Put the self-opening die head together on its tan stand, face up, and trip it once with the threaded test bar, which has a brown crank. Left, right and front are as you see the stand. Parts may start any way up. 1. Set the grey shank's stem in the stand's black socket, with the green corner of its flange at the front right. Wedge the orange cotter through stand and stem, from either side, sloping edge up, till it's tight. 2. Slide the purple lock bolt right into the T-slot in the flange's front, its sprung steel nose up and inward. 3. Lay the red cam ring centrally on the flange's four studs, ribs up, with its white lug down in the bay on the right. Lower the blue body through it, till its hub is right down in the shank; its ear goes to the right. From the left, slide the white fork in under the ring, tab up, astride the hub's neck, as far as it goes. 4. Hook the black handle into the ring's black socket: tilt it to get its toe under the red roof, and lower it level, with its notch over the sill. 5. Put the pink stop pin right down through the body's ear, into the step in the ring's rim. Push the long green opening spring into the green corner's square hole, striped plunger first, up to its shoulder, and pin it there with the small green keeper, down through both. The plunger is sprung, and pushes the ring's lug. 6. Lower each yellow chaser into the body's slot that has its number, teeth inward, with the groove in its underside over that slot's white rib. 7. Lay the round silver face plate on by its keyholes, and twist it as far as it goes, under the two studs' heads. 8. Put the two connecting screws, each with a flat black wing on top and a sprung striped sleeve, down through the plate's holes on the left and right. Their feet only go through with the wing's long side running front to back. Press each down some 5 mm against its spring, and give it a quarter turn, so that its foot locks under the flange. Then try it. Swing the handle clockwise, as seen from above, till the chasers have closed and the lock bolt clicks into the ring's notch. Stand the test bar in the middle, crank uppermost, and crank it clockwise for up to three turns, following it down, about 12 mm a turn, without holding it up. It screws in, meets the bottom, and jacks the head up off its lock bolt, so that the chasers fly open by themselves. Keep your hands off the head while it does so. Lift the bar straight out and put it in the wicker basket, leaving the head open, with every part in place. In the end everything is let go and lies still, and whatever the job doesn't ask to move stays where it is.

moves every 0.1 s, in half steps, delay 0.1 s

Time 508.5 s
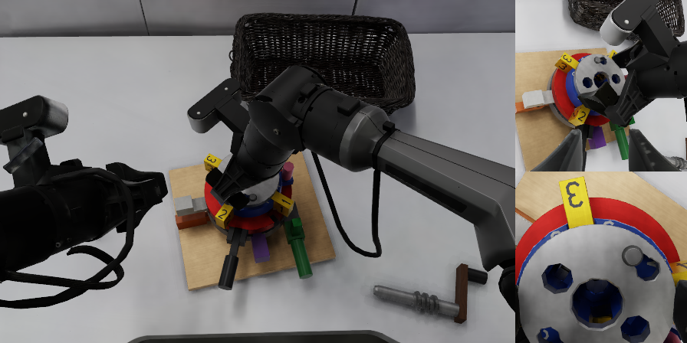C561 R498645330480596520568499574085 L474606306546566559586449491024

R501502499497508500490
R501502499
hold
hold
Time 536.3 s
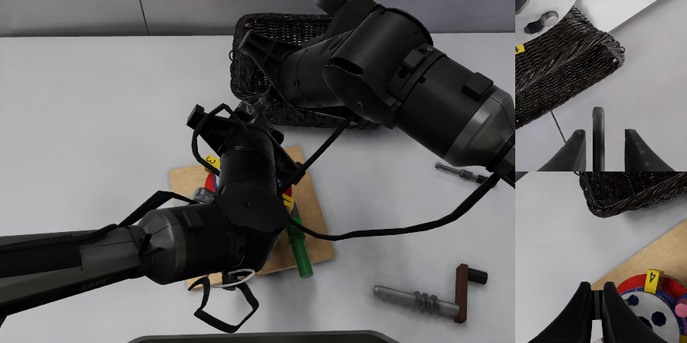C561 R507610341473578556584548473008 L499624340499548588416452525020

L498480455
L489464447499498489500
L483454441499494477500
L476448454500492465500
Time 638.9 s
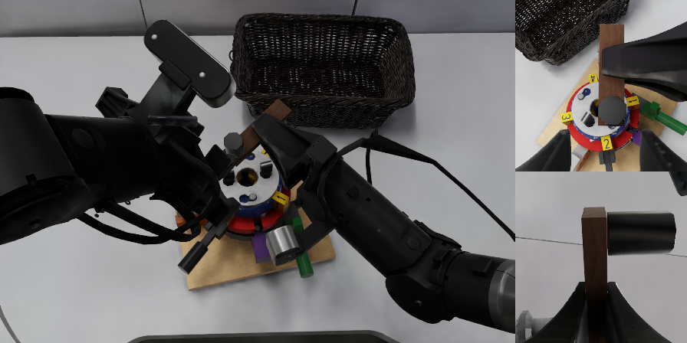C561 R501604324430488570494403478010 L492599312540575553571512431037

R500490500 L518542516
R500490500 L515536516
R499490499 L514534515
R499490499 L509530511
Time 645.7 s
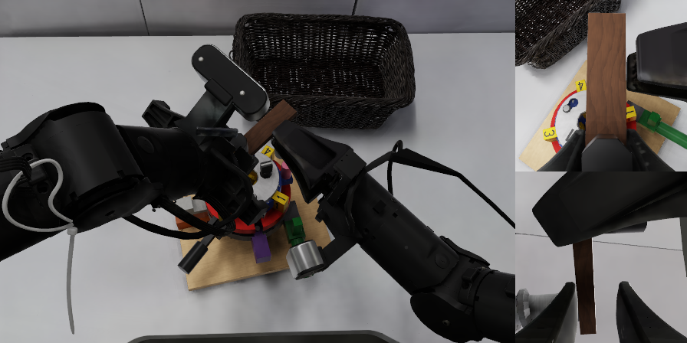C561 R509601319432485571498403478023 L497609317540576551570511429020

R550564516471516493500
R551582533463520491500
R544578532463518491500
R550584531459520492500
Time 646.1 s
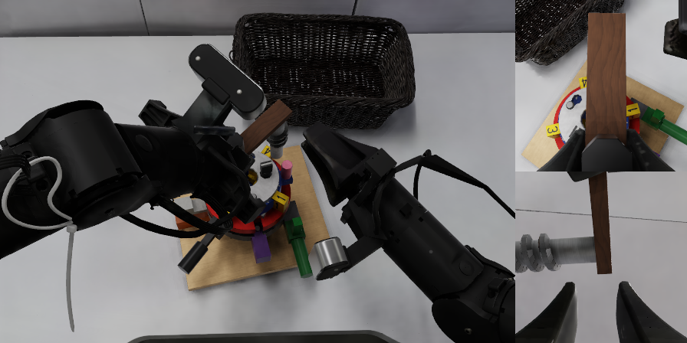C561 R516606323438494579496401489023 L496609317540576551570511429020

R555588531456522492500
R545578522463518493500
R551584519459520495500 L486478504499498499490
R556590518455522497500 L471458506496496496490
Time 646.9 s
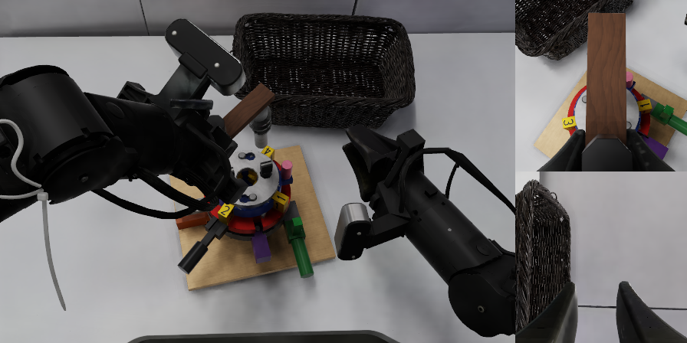C561 R532622331457522588500403524023 L489604319538580547571507430020

R565598497445524507500 L486526504472510507490
R562596488445524510500 L500546503476510505490
R557594482447524511500 L506550500483506504490
R553592475445524513500 L507542498492504500490
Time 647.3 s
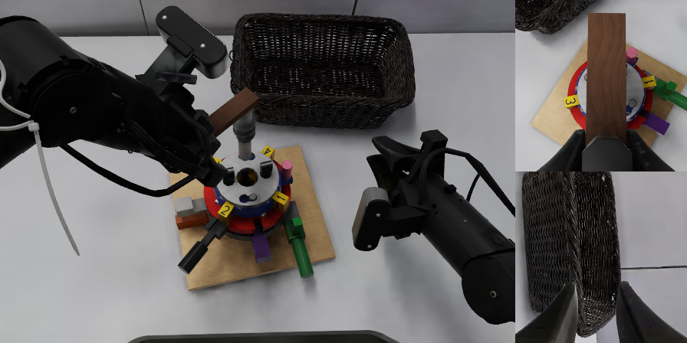C561 R540630332466537587510410542023 L487609320536586536569502428020

R549590469446524516500 L506538497
R543586464446522518500 L507524498
R539584460447522520500 L508510500
R532580456449520524500 L508502500
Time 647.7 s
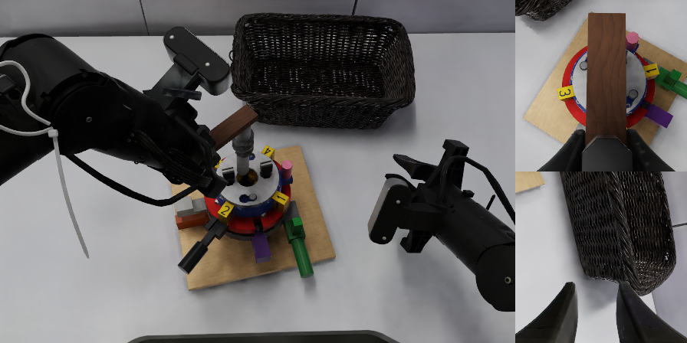C561 R548639329474553581526423559023 L487614320535587534569501427020

R527576452450520525500 L508500500
R521570449450520528500 L507500498
R516566447452518527500 L507500498
R511560446452518529500 L507500498
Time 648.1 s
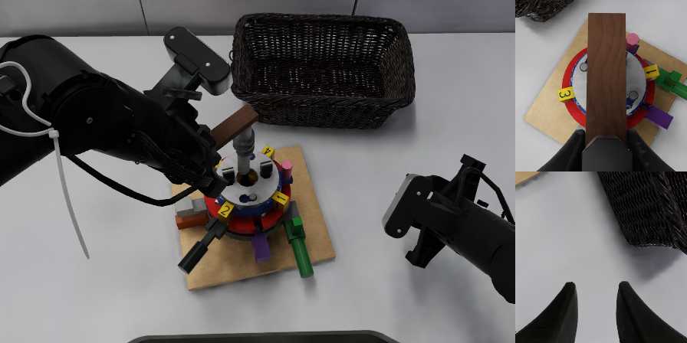C561 R552645325475565572545442568023 L487614320535587535569501427020

R507556444453518531500 L507500498
R500550443455518535500 L507500498
R494544444457516536500 L507500498
R487536445460514539500 L507500498
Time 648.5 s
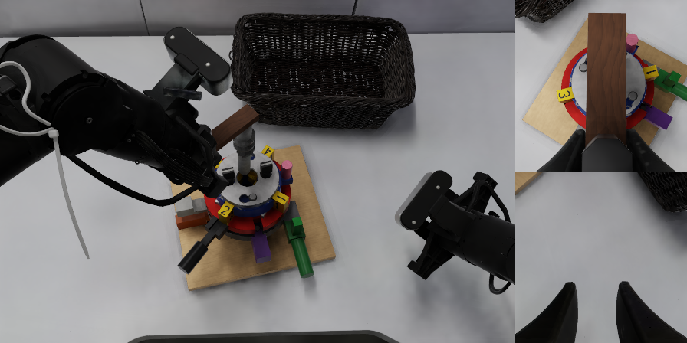C561 R554650320471573563562464570023 L487614320536587534568501427020

R482530446461512540500 L504500498
R476522449462512542500
R470518449464512543500
R468510452464512546500
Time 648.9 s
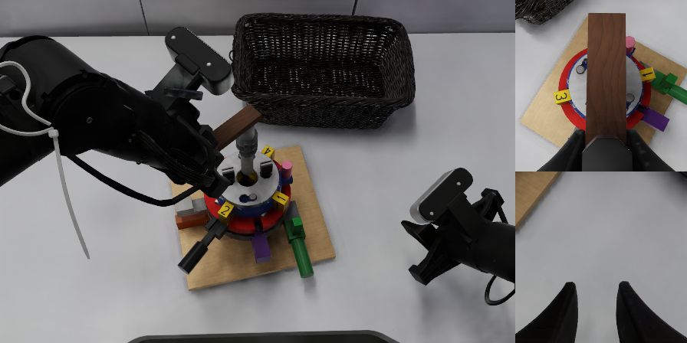C561 R553650316463574556574487566023 L488614320536587534568500427020

R467504456467512548500
R465496461469512550500
R463488464471512550500
R462480468474512552500
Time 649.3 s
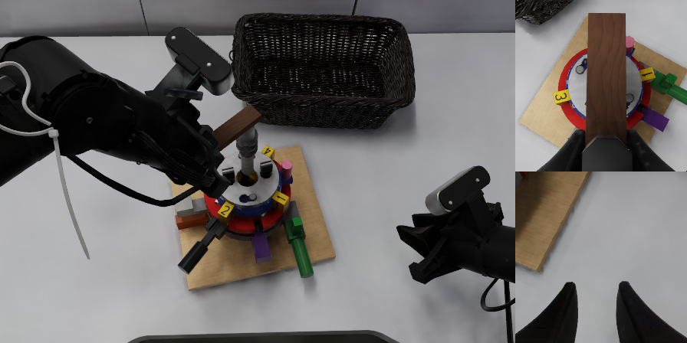C561 R550648313451571551580513558023 L488614320537587534568500427020

R462474471476510554500
R463468475480510555500
R463462478483508555500
R465454482484508556500
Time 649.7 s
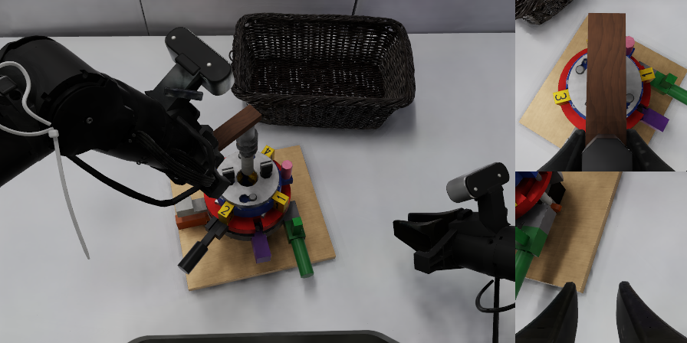C561 R547642312439561551579537549023 L488614320537587534568500427020

R468448485487508559500
R473444489490506556500
R475446489494504551500
R478456488496502540500
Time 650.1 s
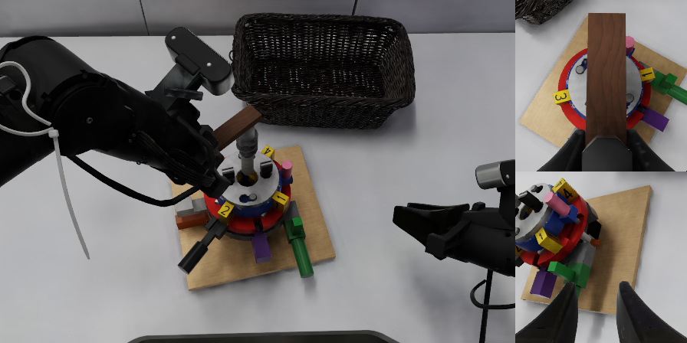C561 R544634313430546555570558541023 L488614320537587534568500427020

R481464488498500536500
R484470488497500530500
R487474488497498527500
R487476488497498524500
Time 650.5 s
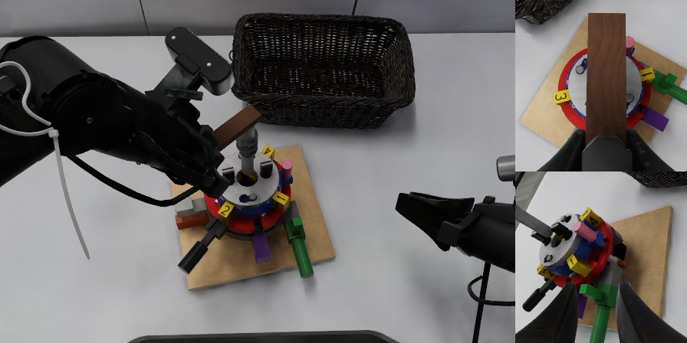C561 R544628314427537557564566539023 L488614320537587534568500427020

R485484487498496520500
R485484487500496518500
R487484488500496518500
R488482486500496521500
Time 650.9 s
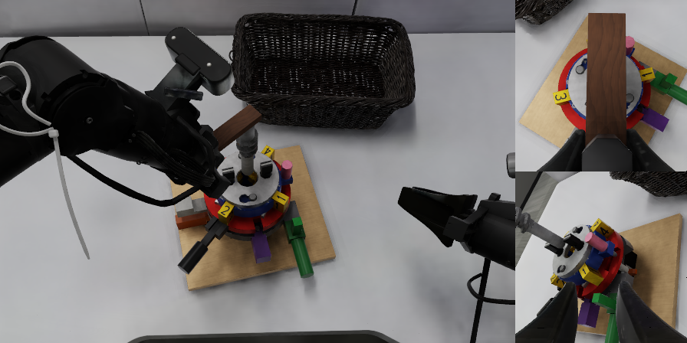C561 R544625314426532559560570539023 L488614320537587534568500427020

R488484486498496520500
R488488486498494517500
R488494486499494513500
R486496485498494511500
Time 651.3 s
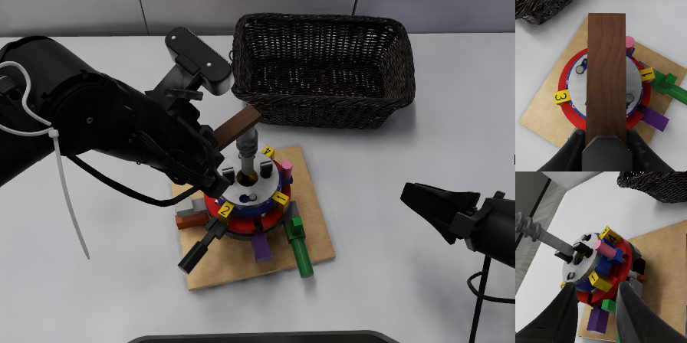C561 R544624314425529559558572538023 L488614320537587534568500427020

R488498486499494510500
R488498486499494510500
R488498486499494510500
R485498487499494510500
R485498487499494510500
R488500489499494507500
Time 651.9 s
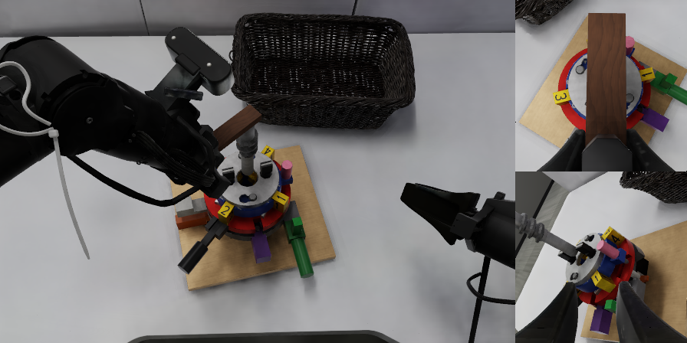C561 R544624314425528559557573538023 L488614320537587534568500427020

R491500489499494507500
R491500489497494506500
R490500491497494506500
R490502491497494506500
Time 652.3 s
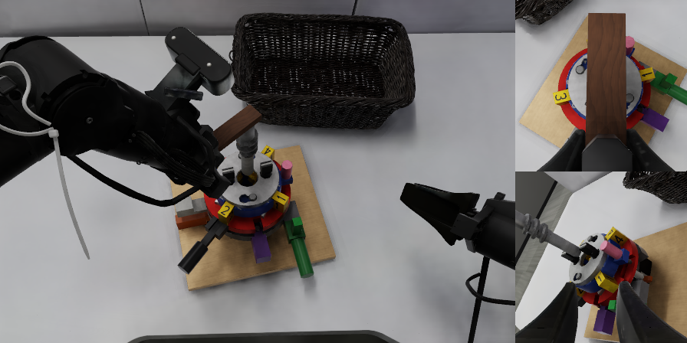C561 R544623314424527559556573539023 L488614320537587534568500427020

R490502491499494504500
R491502492499494504500
R491502492499494504500
R490502491499494504500
R490502491499494504500
R491502492499494504500
R491502492499496504500 L500512500
R491502492499496504500 L500522500499500499490
R491502492499494504500 L500532500
R492502490499496504500 L500532500
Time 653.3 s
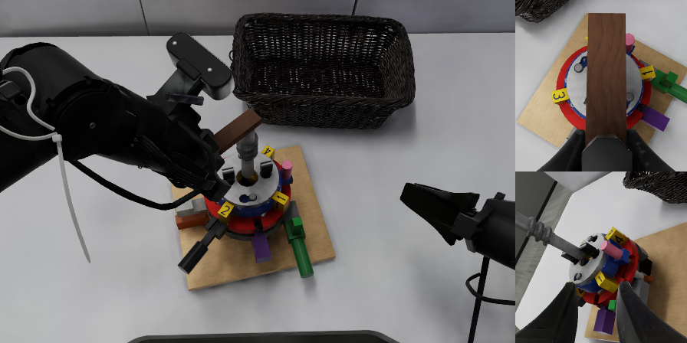C561 R544623314424527559556573539023 L488617320537587533568499427020

R492502490499496504500 L501532501
R491502492499494504500 L500532503
R491502492499494504500 L500532503
R490502491499494504500 L500532503
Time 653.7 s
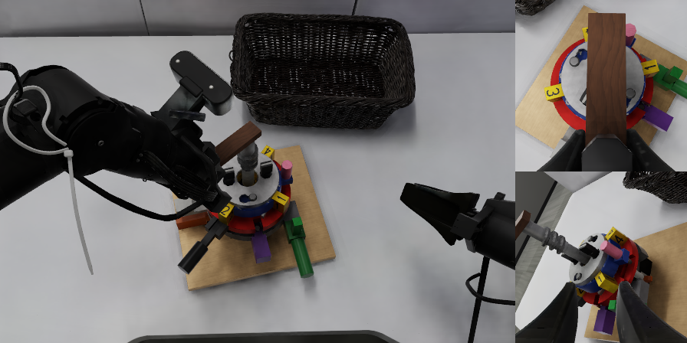C561 R544623314424527559556573539023 L488623320537587533568499427020

R490502491499494504500 L501532501
R491502492499494504500 L500530503
R491502492499496504500 L500522503
R491502492499496504500 L500518503
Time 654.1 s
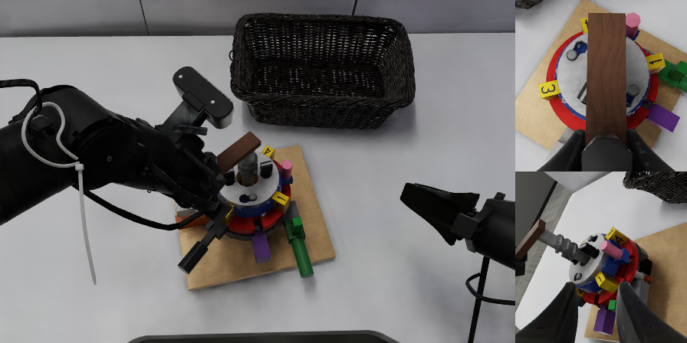C561 R544623314424527559556573539023 L488628320537587533568499427020

R491502492499494504500 L501516501
R492502490499496504500 L501512501
R492502490499496504500 L501514501
R491502492499494504500 L500516500
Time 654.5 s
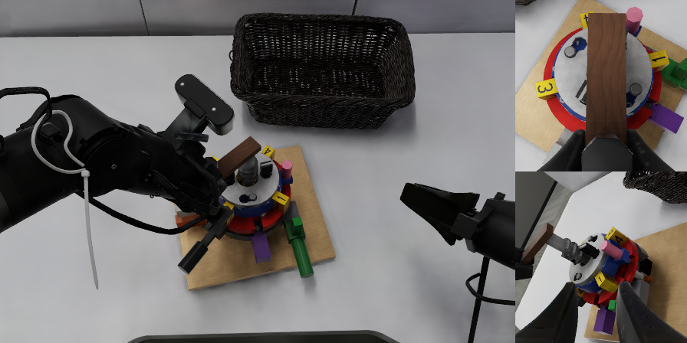C561 R544623314424527559556573539023 L488630320537587534568499427020

R491502492499494504500 L500514500
R490502491499494504500 L500510500
R490502491499494504500 L500504500
R491502492499494504500
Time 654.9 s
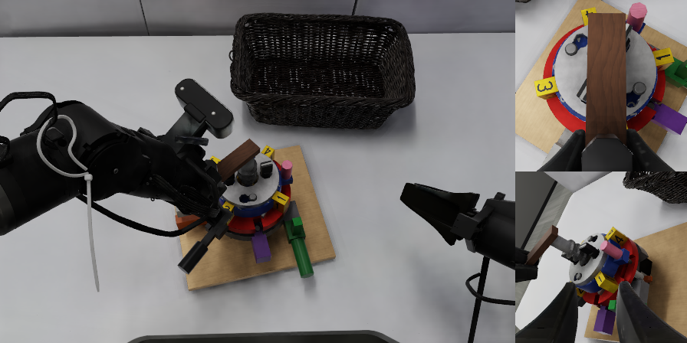C561 R544623314424527559556573539023 L488632320537587534568499427020

R491502492499496504500
R491502492499496504500
R491502492499494504500
R492502490499496504500
R492502490499496504500
R490502491499494504500
R491502492499494504500
R491502492499494504500
R491502492499494504500
R490502491499494504500
R490502491499494504500 L500506500
R491502492499496504500 L500512500
R494504492 L500516500
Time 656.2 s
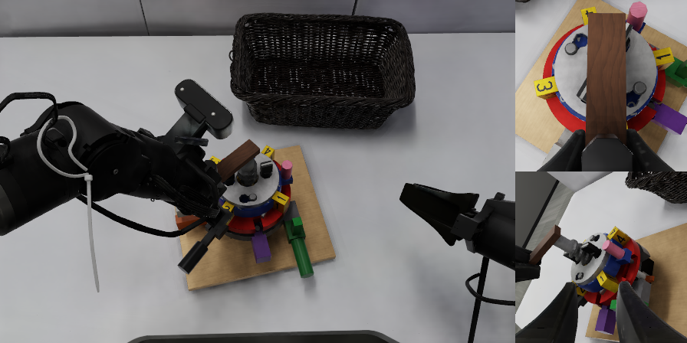C561 R543623313424527559556573539023 L488632320537586534568499427020

R495504493 L501518501501500501490
R494502495 L501518501
R494502495 L501518501
R494504495 L501512501
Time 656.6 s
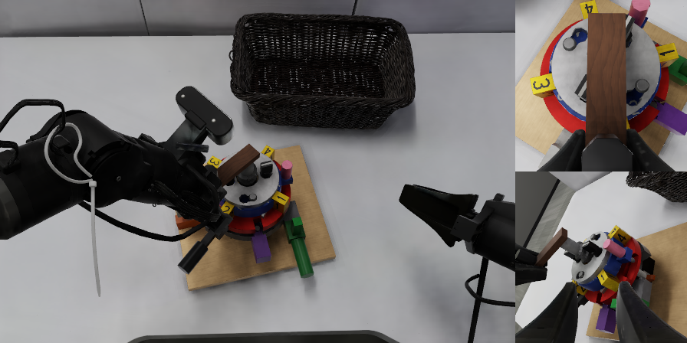C561 R543623313423527558556573539023 L488635320537586534569499427020

R494502495 L500510500
R494502495 L500508500
R494502495 L501508501
R494502495 L501508501
R494504495 L500508500
R496502496 L501508501
R497502497 L501508501
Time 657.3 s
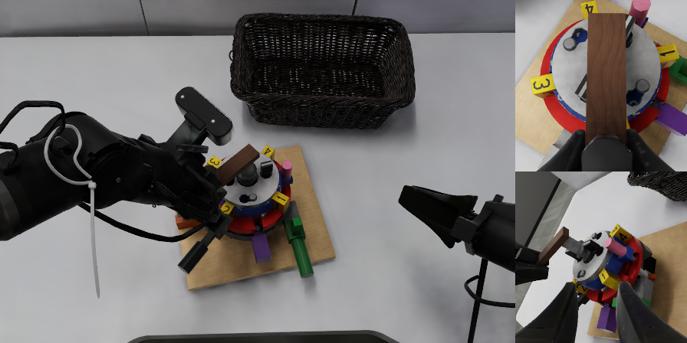C561 R543623313423526558555574540023 L488635320537586534569499427020

L501510501
L501508501
L501508501
L500508500
L501508501
L501508501
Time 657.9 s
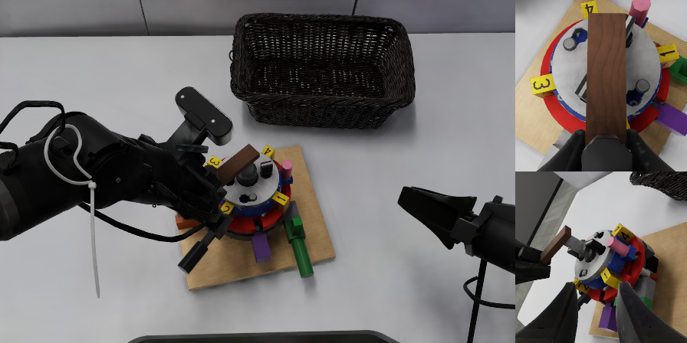C561 R542623312422526558554574540023 L488635320537586534569499427020

L501508501
L501508501
L501508501501500501517
L500508500501500501517
L500508500501502501514
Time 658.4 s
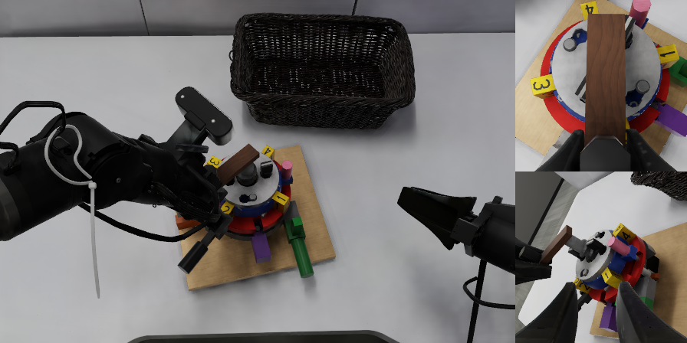C561 R542623312422526558554574540023 L488635320538586535569499427034

L497506497
L496506496
L494506497
L494504497
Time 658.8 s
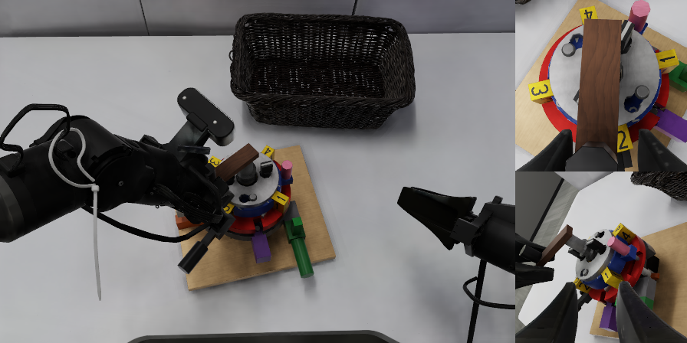C561 R542623312422526558554574540023 L489635321538585535569499427035

L493504496
L493504496
L496486496501496501500
L496468496504492498500
L496460496506490497500
L494454497507490495500
L491460498506492497500
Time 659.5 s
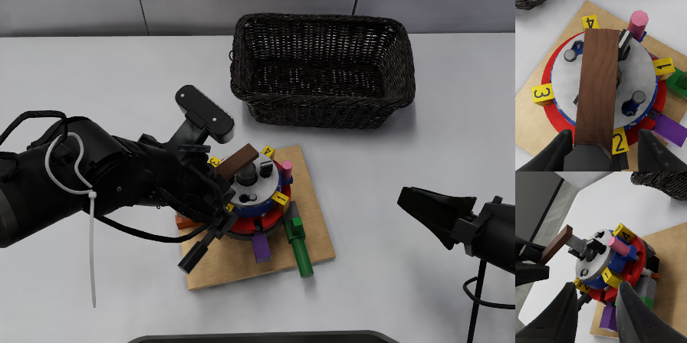C561 R542623312422526558554574540023 L489631321539583539571500430035

L491466498504494498500
L491478498
L493484496
L493490496
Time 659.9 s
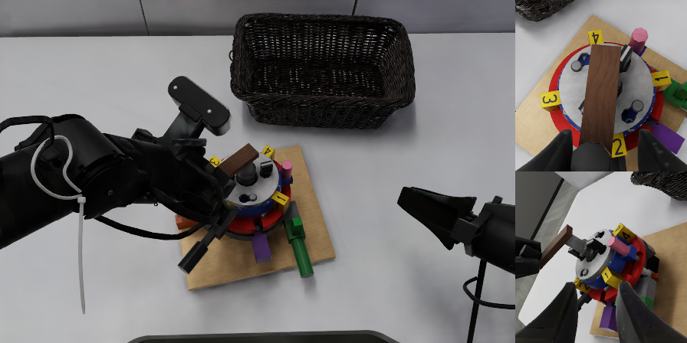C561 R542623312422526558554574540023 L489628321539582542573500432035

L493490496
L493490496
L493490496
L491490498
L491490498
L491490498
L491490498
L491490498
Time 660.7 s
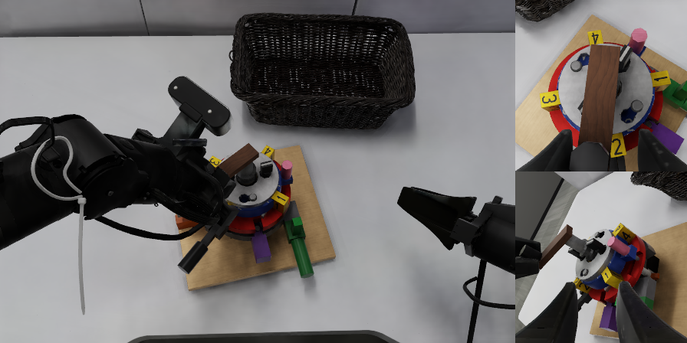C561 R542623312422526558554574540023 L489628321539582542573500432035

L493492496
L494496497
hold
hold
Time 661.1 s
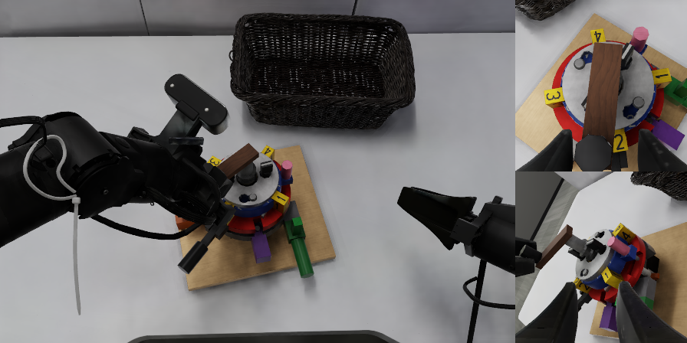C561 R542623312422526558554574540023 L488627320539582542573501432035

hold
L494500503500500500465
L490500508499500499465
L492500506499500499478
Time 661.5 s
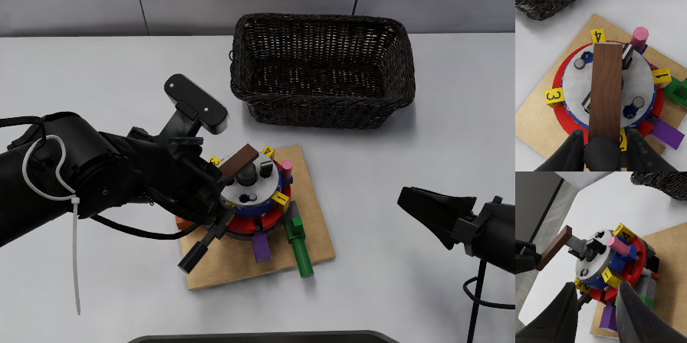C561 R542623312422526558554574540023 L488627321539582542573501432018

L494500503499500499483
L499500501499500499483
L500502500499500499483
L494502513
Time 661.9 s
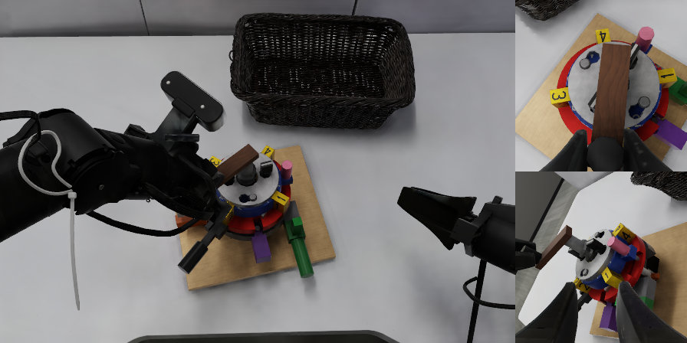C561 R542623312422526558554574540023 L487627321539582542573501432018

L487504526
L485504543
L487506553
L496504564
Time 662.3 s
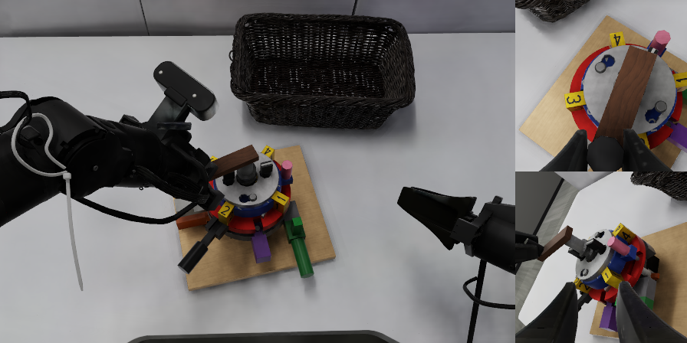C561 R542623312422526558554574540023 L484627327538582542573501432018

L506504568
L520504567
L530506562
L526504543
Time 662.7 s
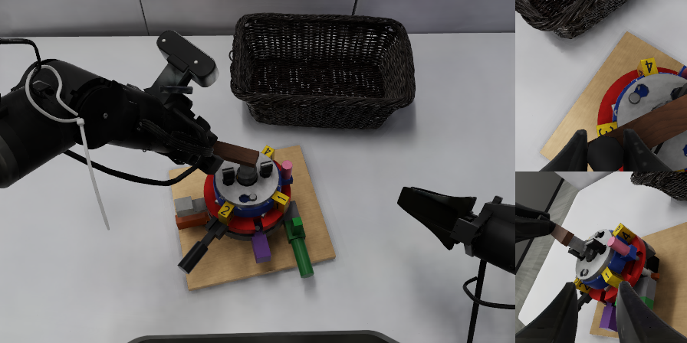C561 R542623312422526558554574540023 L486627338538582542573501432018

L528506531
L531506522
L532504521499500499490
L529504518
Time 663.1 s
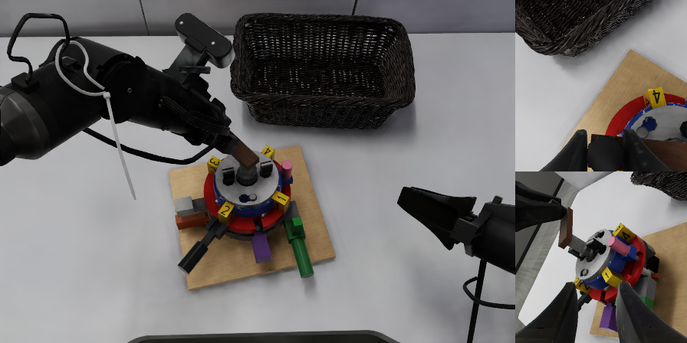C561 R542623312422526558554574540023 L490628343539582542573501432018

L520506510
L519506506
L519506506
L522506506
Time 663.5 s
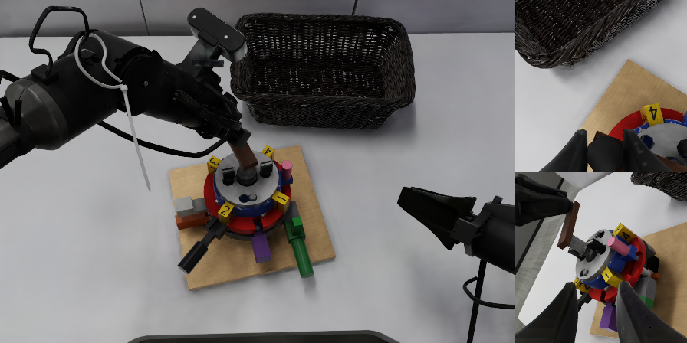C561 R542623312422526558554574540023 L493628344539582542573501431018

L522506506
L520506505
L516506503
L510506501
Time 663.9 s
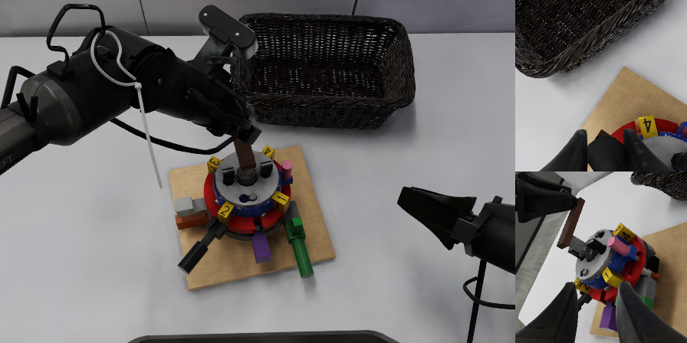C561 R542623312422526558554574540023 L496628345539582542573500432018

L506506500
L506506500
L506506500
L504506501
L504506501
L503506500
L503506500
L504506501
L504506501
L503506500
L503506500
L504506501
L524506500
L545506501
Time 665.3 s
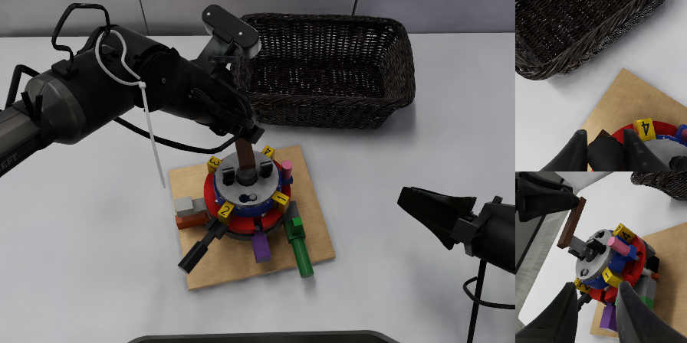C561 R542623312422526558554574540023 L496628345539582542573500432018

L563506493
L570508482
L565508470
L559508459
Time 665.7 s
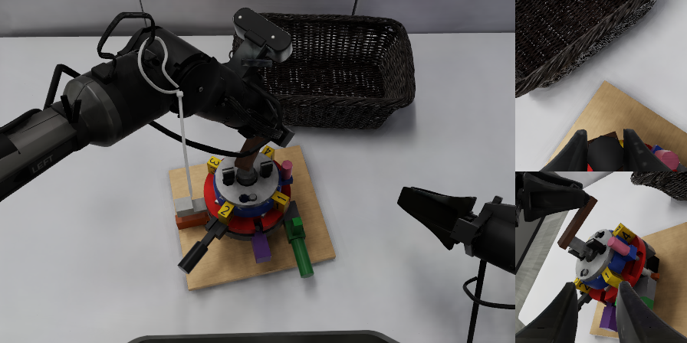C561 R542623312422526558554574540023 L508628342539582542573500431018

L547508448
L538508440499498499490
L524510435
L513510429
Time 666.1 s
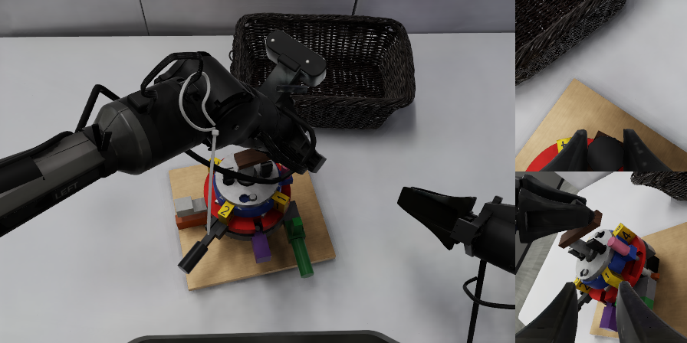C561 R542623312422526558554574540023 L513629333538582542573501432018

L496510429
L485510430
L470510438
L460510445
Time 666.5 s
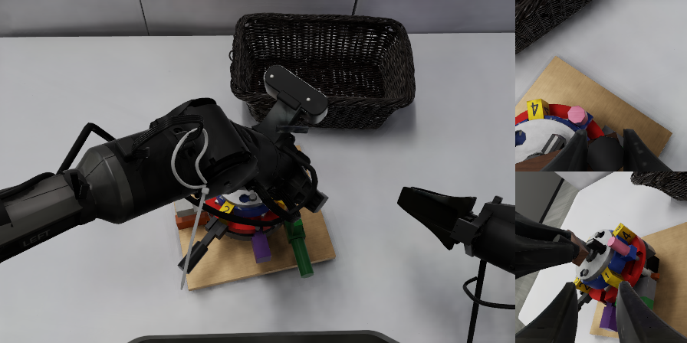C561 R542623312422526558554574540023 L509629321538582542573501432018

L450510457
L442512466
L435510482
L433510494
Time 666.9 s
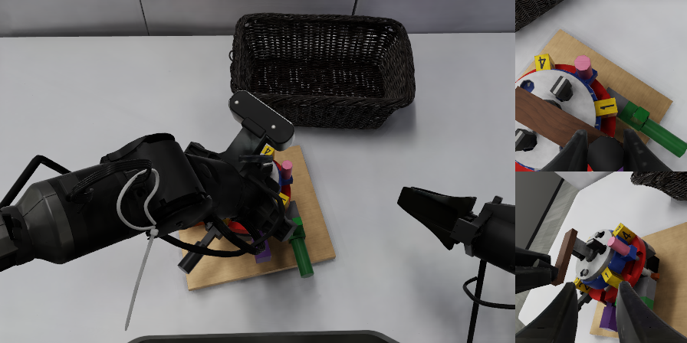C561 R542623312422526558554574540023 L501629316538582543574501432018

L441508506
L448508513
L458508519
L463508523
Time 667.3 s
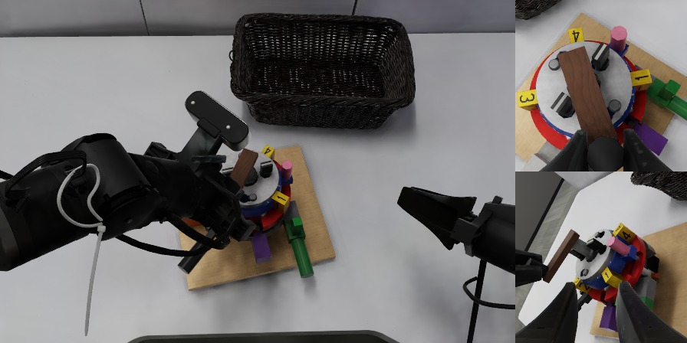C561 R542623312422526558554574540023 L491630318538582543574501432018

L468506530
L472506534
L478506542
L483506549
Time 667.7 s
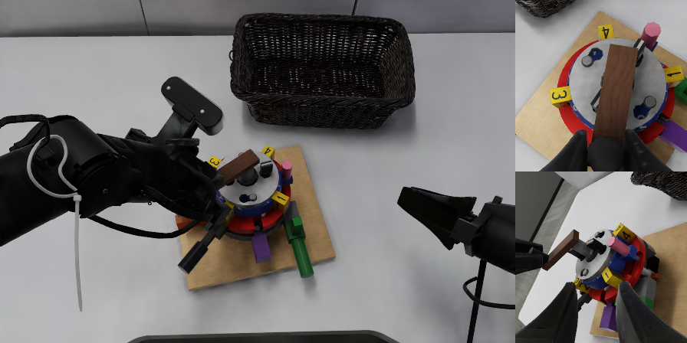C561 R542623312422526558554574540023 L486630323539582542573500432018

L492506560
L499506567500502500490
L513506569
L525506568
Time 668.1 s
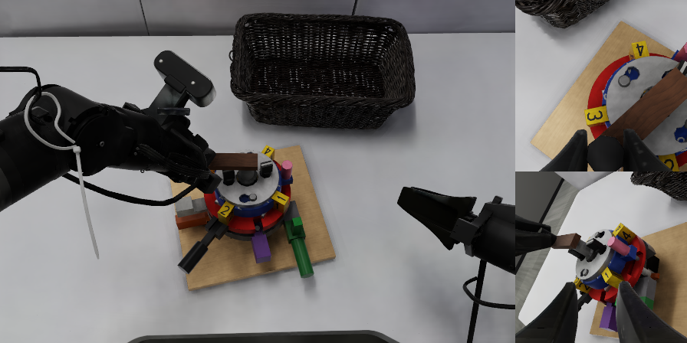C561 R542623312422526558554574540023 L485630335539582543573501432018

L540506560
L549506553
L561506539
L568506529
